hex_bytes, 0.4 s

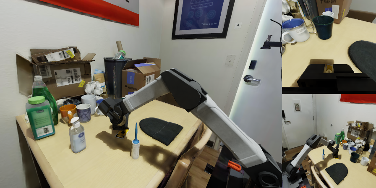R -80 412 585, 5 58 82, 100 0 -6, 0. Camera 425, 2 33 95, 100 -5 0

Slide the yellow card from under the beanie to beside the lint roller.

6B274567F875811799FFF
